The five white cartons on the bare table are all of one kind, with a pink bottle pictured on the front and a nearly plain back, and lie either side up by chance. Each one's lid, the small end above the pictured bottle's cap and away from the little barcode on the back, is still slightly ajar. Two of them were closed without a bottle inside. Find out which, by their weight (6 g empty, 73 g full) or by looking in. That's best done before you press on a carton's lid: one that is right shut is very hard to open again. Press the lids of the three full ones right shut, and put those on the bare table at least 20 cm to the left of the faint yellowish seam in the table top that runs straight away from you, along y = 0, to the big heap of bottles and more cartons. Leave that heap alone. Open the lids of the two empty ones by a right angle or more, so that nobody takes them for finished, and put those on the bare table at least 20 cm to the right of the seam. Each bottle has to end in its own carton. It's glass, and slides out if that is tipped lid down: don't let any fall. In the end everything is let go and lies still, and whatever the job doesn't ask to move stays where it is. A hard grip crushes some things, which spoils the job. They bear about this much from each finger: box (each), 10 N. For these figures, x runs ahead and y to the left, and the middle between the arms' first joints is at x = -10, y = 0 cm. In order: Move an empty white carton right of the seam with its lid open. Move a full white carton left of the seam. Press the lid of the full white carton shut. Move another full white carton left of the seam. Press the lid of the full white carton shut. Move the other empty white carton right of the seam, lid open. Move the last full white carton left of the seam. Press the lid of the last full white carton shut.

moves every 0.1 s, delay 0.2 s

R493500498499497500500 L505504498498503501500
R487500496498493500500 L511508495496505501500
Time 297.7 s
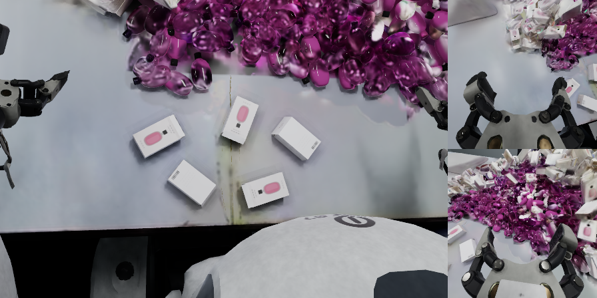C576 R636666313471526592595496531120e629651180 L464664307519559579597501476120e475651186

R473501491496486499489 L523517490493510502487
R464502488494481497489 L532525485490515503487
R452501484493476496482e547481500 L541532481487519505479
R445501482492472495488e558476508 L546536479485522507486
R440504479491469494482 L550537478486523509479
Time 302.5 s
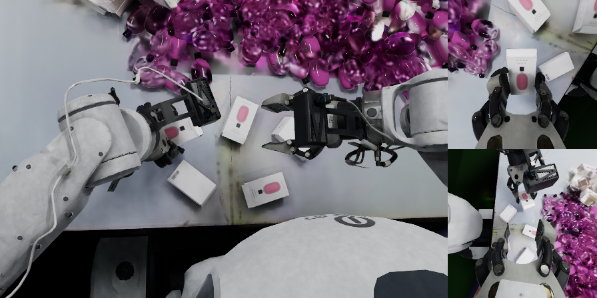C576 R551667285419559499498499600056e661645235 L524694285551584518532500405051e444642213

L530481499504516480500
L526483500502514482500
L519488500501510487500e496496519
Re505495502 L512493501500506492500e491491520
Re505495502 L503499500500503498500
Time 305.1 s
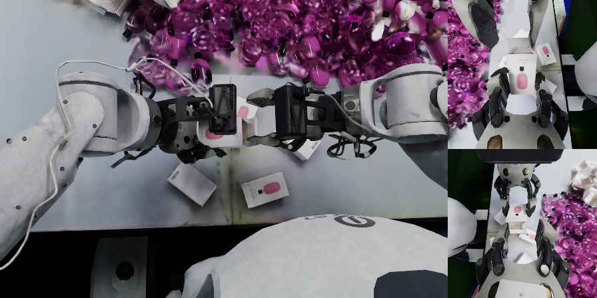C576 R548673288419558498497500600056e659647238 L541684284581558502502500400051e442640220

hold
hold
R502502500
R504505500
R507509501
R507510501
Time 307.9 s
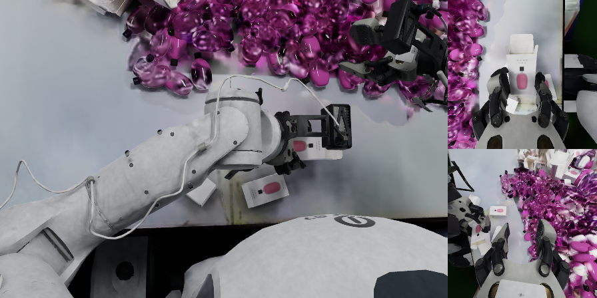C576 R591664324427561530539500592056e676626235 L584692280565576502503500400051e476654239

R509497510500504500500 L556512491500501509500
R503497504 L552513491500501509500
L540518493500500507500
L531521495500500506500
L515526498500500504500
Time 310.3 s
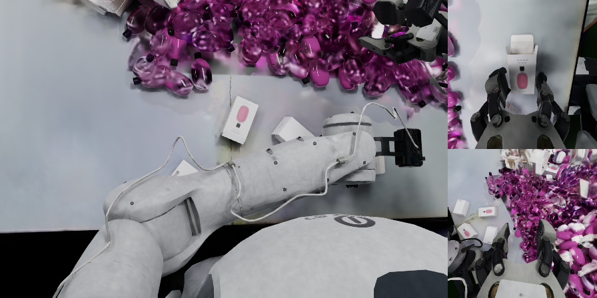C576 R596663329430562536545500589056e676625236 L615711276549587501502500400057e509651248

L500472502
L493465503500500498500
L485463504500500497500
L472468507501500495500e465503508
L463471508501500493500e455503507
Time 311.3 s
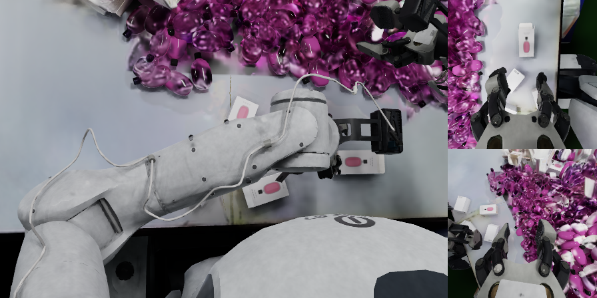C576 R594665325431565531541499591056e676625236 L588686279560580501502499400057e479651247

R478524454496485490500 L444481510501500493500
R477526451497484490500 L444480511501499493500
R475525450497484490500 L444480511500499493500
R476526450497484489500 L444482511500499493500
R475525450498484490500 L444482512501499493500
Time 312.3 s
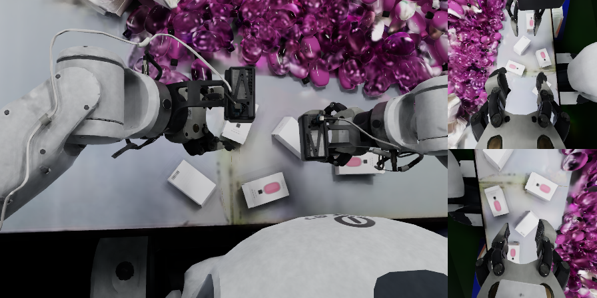C576 R576691279456590496488499599056e669635237 L538668286578563502502500400057e435631228

R480517461500488494500 L496499501
R486512474501492496500e492504511 Le495491503
R489508481500494497500e496499513 Le494490504
R497503493501497498500
R498500498
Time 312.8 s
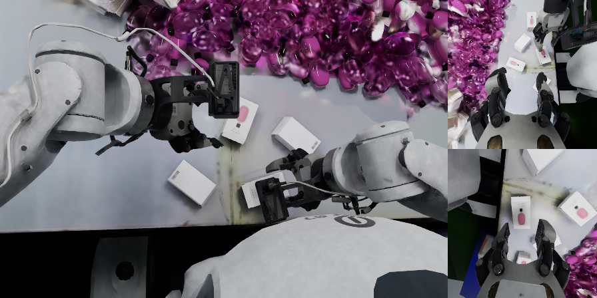C576 R568699262468594490470500596056e663642239 L536668286578562501502500400057e432627228

hold
hold
hold
hold
hold
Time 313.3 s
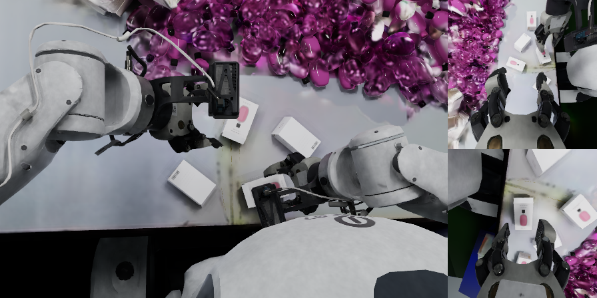C576 R568699262468594490470500595056e662642241 L536668286578562501502500400057e432626228

hold
R499505500
R499509500
R500519499
R501526499e500500500
R502528497e500500501
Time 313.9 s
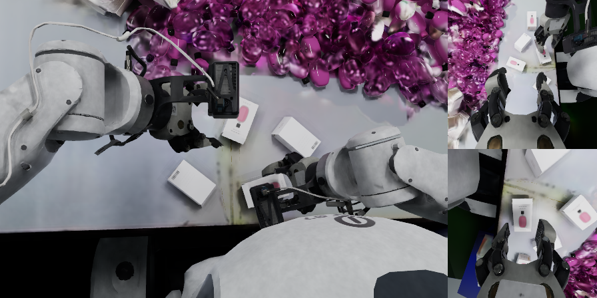C576 R567703262467594491470499595056e662643241 L536668286578562502502500400057e432626228

R503525499
R502517499
R500511498
R500506498499500500495
R500504499499500500495
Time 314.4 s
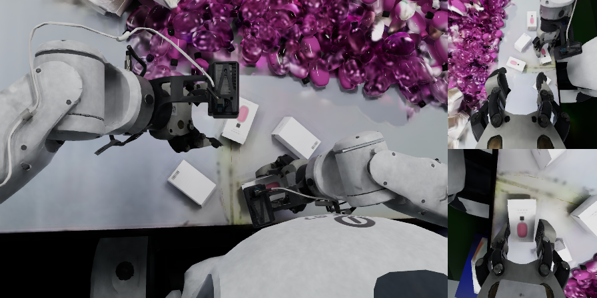C576 R568713262468594491470499595056e661643240 L536668286578562502502500400057e432626228

R500502499500500500494
R500501499500500500494
R500501498500500500495
R500501498499500500495
R501500499
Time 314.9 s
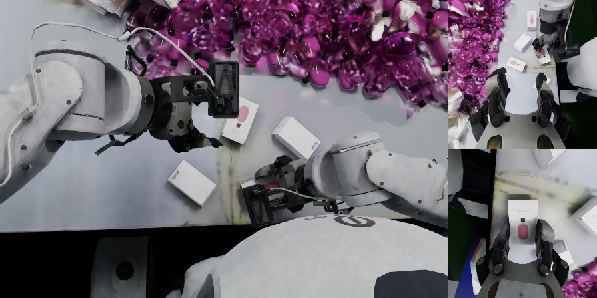C576 R568713262468594491470499595051e661644240 L536668286578562502502500400057e432626228

R501501499500500500507
R501497500
R501493500 L501500500500500499500
R500484501
R499477504
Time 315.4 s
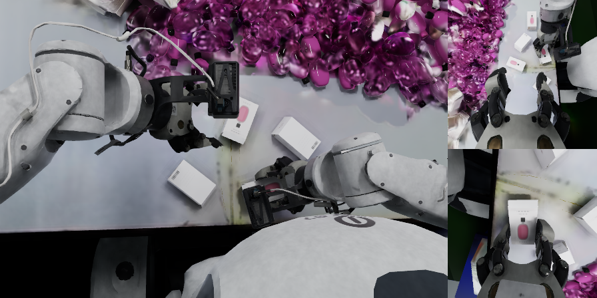C576 R568713261468594490470500595050e662643240 L536668287578562502502501400057e432626228

R498471510499502505500 Le496493504
R496468514498504509500 Le496491504
R496468525498507514500 L505498499
R494469529498509519500 L512494498500500498500
R496472537498512522500 L523493495500500496500
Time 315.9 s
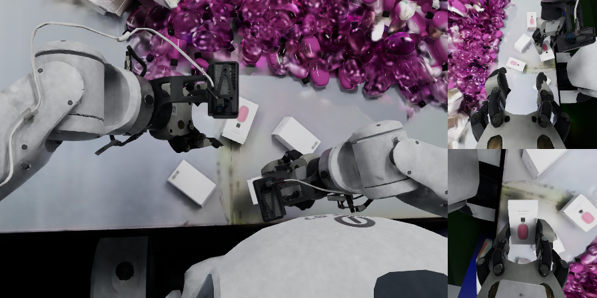C576 R566699265456589487475501597050e666639240 L536668287578562502502500400057e432626229

R495474538497513524500 L528495494500500496500
R497479534498511522500 L530497493500501497500
R498482528499509519500 L529500494500501497500
R499488519499507512500 L521502496
R499492514500505508500 L513505498
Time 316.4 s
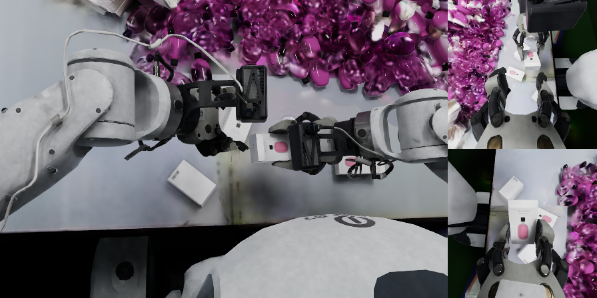C576 R562686281423563495494500600050e671633236 L549666285581558502502501400057e436631232

R498495507500502505500 L505504500
R500499503 L502501499
hold
R499498501
R499498501
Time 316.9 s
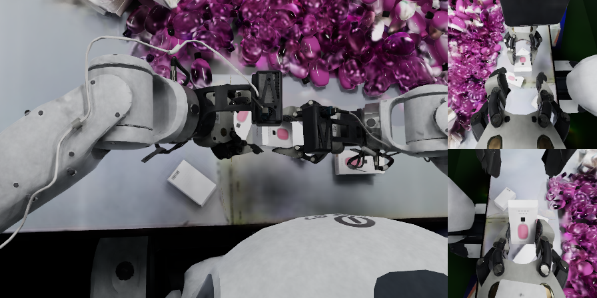C576 R562685285419558498498500600050e672633235 L552667284582557502502500400057e439634233

R499498501
hold
hold
hold
hold
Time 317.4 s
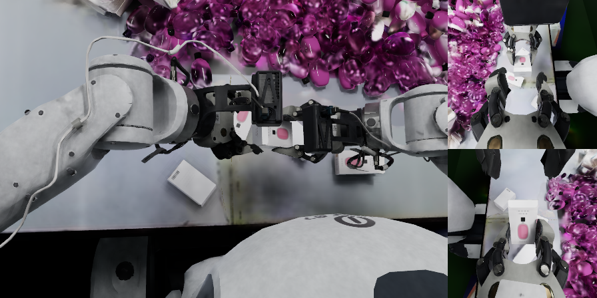C576 R561684285418558498498500600050e672633235 L552667284582557502502500400057e439634234

L504501503
L507501505
L512503509
L515505511
L517508508
L516511504
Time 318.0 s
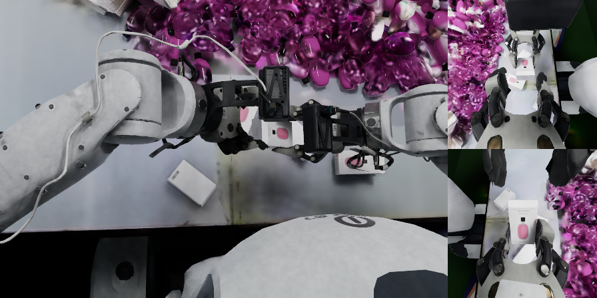C576 R561684285418558498498500600050e672633235 L556668287582557502502500400057e442637236

L512510500
L509507500
L500505500
L494504500
L489504500
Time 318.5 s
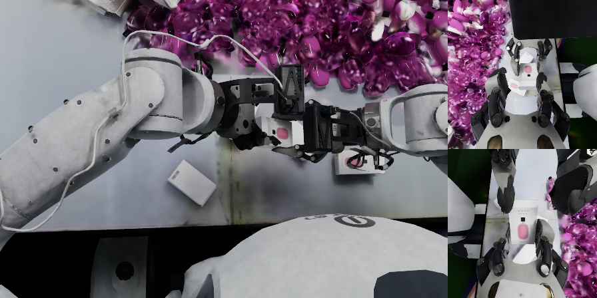C576 R561684285418558498498500600050e672633235 L561672288582557502501501400057e447640238

L490503501
L490503501
L489503500
L489503500
L490502500
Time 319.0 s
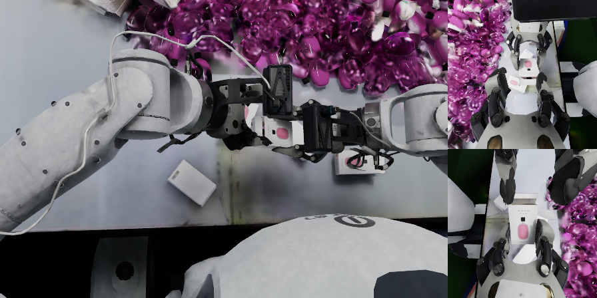C576 R561684285418558498498500600050e672633235 L556673288582557502502500400057e444638237

L494501500e494493500
L498500500e496495502
hold
hold
hold
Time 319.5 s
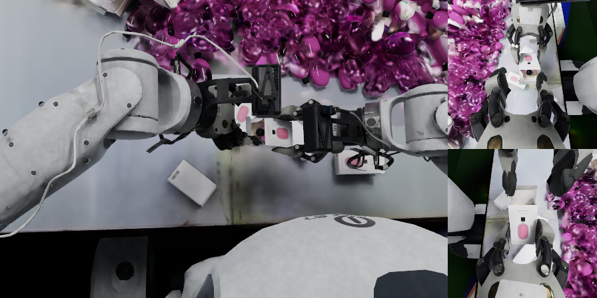C576 R561684285418558498498500600050e672633235 L554673288582558502502501400057e441636236

hold
L497496500
L494491500
L488492499500499500483
L485494496500499500483
L485503491500500501472
L487509489500500500480
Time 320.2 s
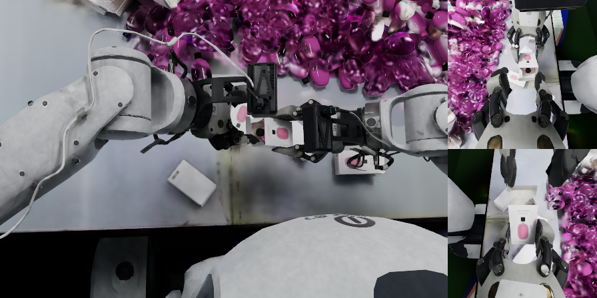C576 R561684285418558498498500600050e672633235 L550671287582557502502500400042e439634234

L496511492500500500488
L504509497
L511502499e505504507
L513499500e505503509
L513499500
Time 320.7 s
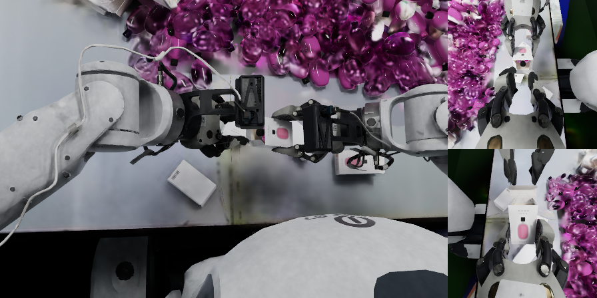C576 R561684285418558498498500600051e672633235 L549674285582557502503500400023e437633232

L513501499
L510504500
L508505501
L506506501
L506505500
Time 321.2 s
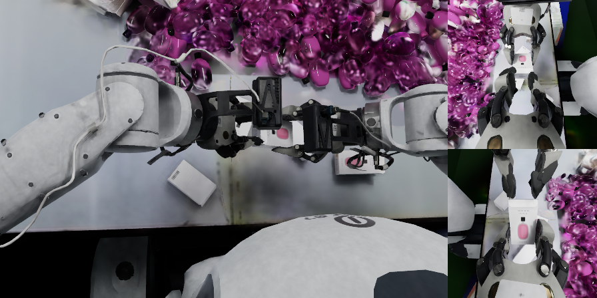C576 R561684285418558498498500600051e672633235 L554674285582557502502500400023e440635234

L504503500
L502502500
hold
hold
L497498500
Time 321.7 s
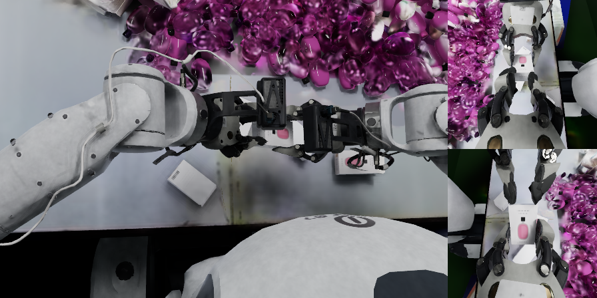C576 R562684285418558498498500600050e672633235 L556675285582558502502501400023e441636235

L494496500
R493501497500500498500 L484491502
R489504495500500496500 L477487504500499500500
R474506488500500494500 L468488513500496501506
R464509484500500491500 L463490519500494502506
R452509478499499490500 L458494528501491502513
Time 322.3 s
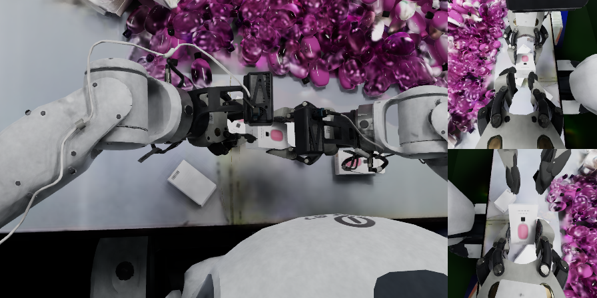C576 R557686283422562499499500600050e667637237 L547671286582557503504499400024e436630233

R447511477500499489500 L456496533501489502510
R443511475500499489500 L454498536500488503515
R443511474500499489500 L454498537500488503510
R444511475499498489500 L457498535500489502514
R445512475499498488500e430521512 L460498532500490502509
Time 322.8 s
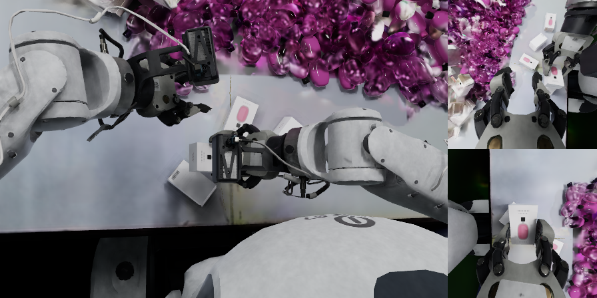C576 R531691272436577500499499600050e645652244 L526668302578560518522500402045e429620229

R445513477500499488500e428514511 L471498523500493502508
R444513475500500488500 L480498516500495501500
R447514477500499487500 L490499507
R449514477500499488500 L496499503
R459518482500500490500
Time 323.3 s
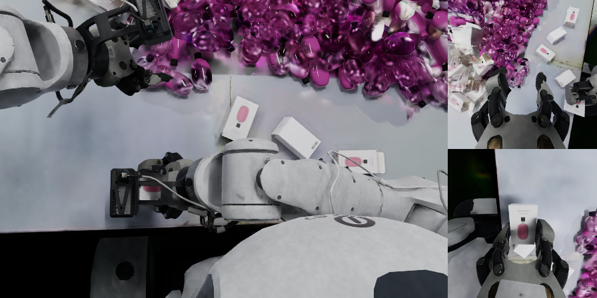C576 R504697259453588499498500600050e612658249 L513668311574562526533500406056e426615228

R469523485500500492500e459487506
R484527493500500494500e479490508
R494528499501499496500
R501526501
R503521499
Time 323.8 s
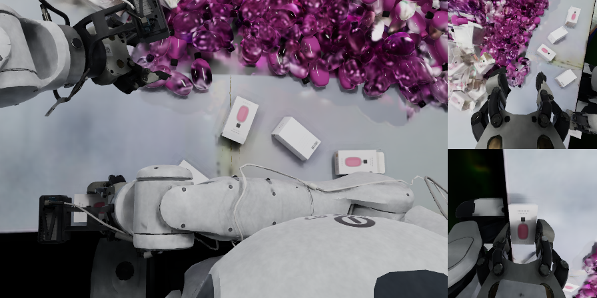C576 R489707253463593499498500600050e592655250 L513668311574562526533500406056e426615228

R503514499
R503510499
R503506500500500499514e501497506
R503504500500500499506e501497507
R503503503
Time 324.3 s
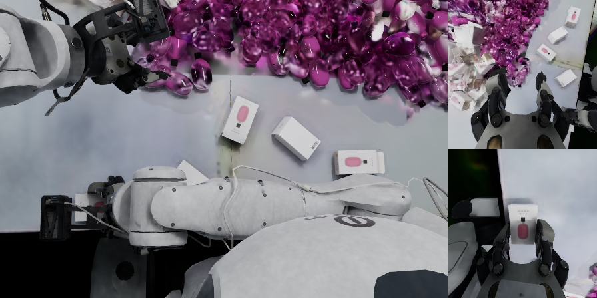C576 R489712252463593498498501600054e591655250 L513668312574562526533500406056e426615228

R503503501
R503503500
R503503500
R502502500
hold
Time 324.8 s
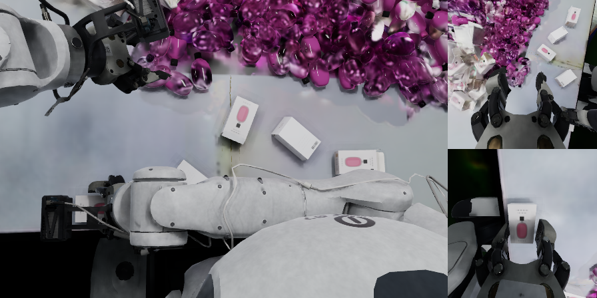C576 R490713253464593499497500600057e591654251 L513668312574562526533500406056e426615228

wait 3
R500495500
R500490501
R499478501
R500470502
R507467507500495501500e508489522
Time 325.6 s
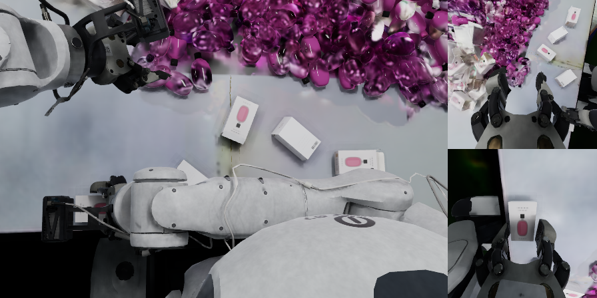C576 R491710253465594499498500600057e592653253 L513668312574562526533500406056e426615228

R515469512500491501500e515486530
R530480525502485500500
R538488529502480500500
R547496536501478500500
R550499537501477500500e546472535
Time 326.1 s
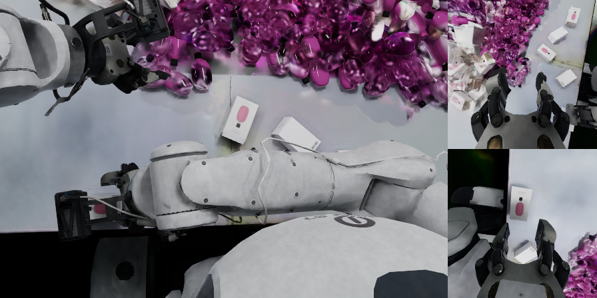C576 R501698259466594491476501597057e601647264 L513668312574562526533500406056e426615228

R552501539501477500500e545466534
R554500540503475499500
R553501538502476499500
R552501537501476499500
R552501536501476499500e522418538
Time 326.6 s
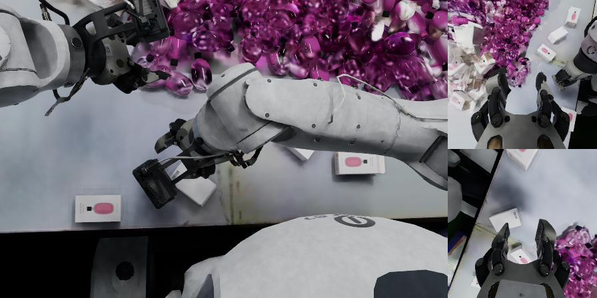C576 R527699276473594477435500576057e619633278 L513668312574562526533500406056e426615228

R553501538501477499500
R559502539502475498500e492383535
R568502545503474496500e491405522
R564500540502477495500e492427512
R557498534501481495500e492446506
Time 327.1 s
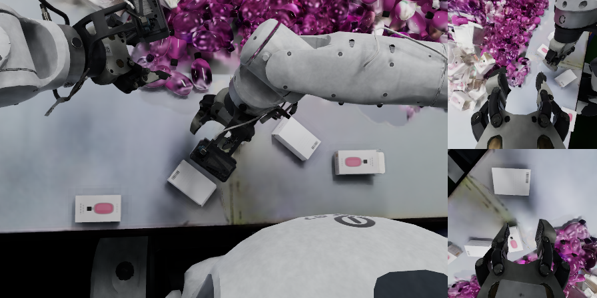C576 R541700287478593471414496551057e624609288 L513668312574562526533500406056e426615228

R539497523501489496500e495467503
R517497512501497497500
R502499501
R499499499
hold
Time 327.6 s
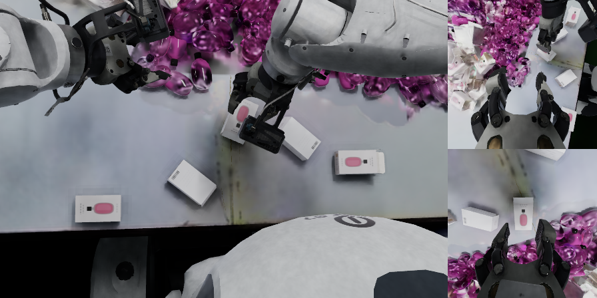C576 R555700296487594469407500537057e622594291 L513668312574562526533500406056e426615228

hold
R500504499
R500508499
R500519498e486501502
R499526498e481503502
R503526499
R502524499
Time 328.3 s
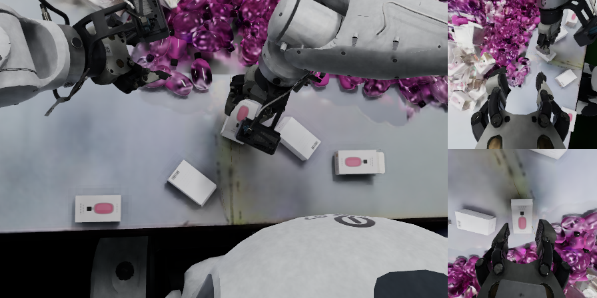C576 R554706296487594469407499537057e619595291 L513668312574562526533500406056e426615228

R500517498
R500511498e485497501
R500505499500499500495e485491501
R503502501501498499495
R500501501500500500494
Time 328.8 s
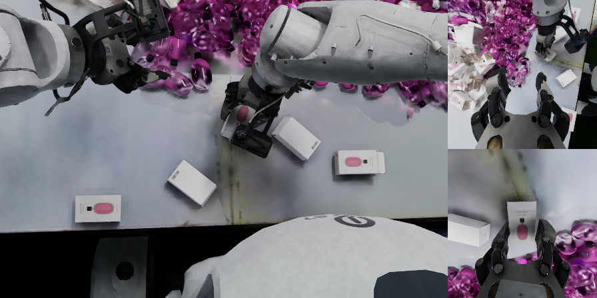C576 R555713296488594469407500537055e613597291 L513668312574562526533500406056e426615228

R500500500500500500494
R500500500500500500495
hold
hold
R500500500500500500507
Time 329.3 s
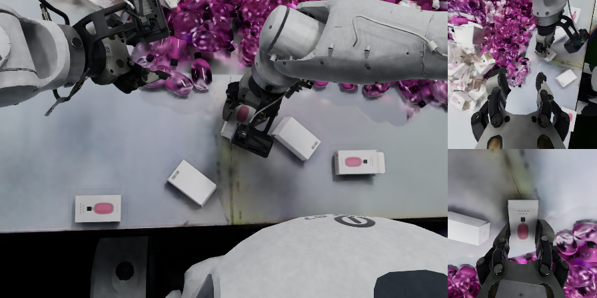C576 R555714296488594469407500536050e612595291 L513668312574562526533500406056e426615228

R500496500 L499500500
R500492500
R500482500500501500500
R499475500499502501500e500474499
R500471499497507502500e505472499 L505500496500502500500
R504471498495511502500 L509499492
R506475495492519505500 L520498484500505499500
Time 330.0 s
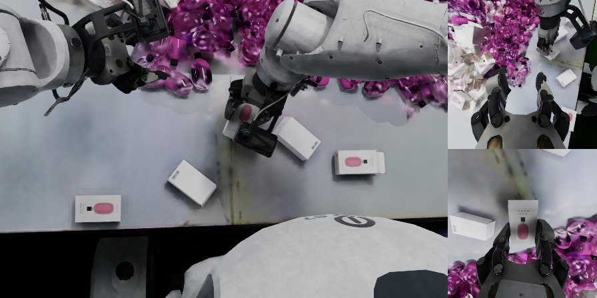C576 R554705295485593467409500541050e615590291 L513668311574562526533500405056e426615228

R504479493490525508500 L526497477500508499500
R506483491490528509500e540492492 L536496469500510498500
R506483490490529511500e544494489 L541494465501511498500
R509484489490529512500 L545493462500512498500
R509485489491529513500 L545493462500512498500
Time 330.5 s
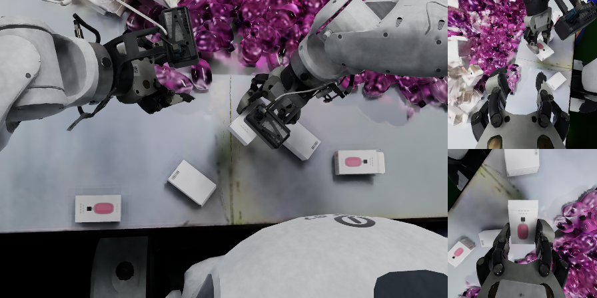C576 R556694291457583464435499576050e632584288 L527666299578560516520500402056e428619229

R508485488493529513500 L542496469500510497500
R508484487494529514500 L539501474500509498500
R507485488496526513500e552517464 L531505483500506499500
R506487489497523512500e545519464 L526505488501504499500
R502490492498516510500 L517506495
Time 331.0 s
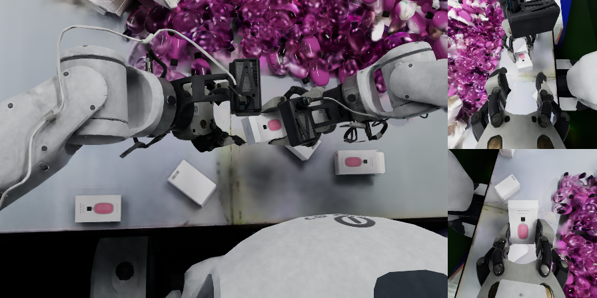C576 R561687287426566486481499598050e656587277 L547665285582558503503500400056e434627233

R501494493499510507500 L511505498
R500497497500504503500 L504503501
R500499497
hold
hold
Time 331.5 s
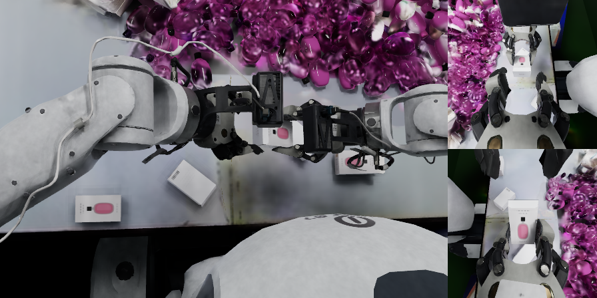C576 R562684285419558498498500600050e667591268 L552667284582557502502500400056e438632235

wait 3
L503501503
L507501505
L512503508
L516504510
L517507507
L516509504
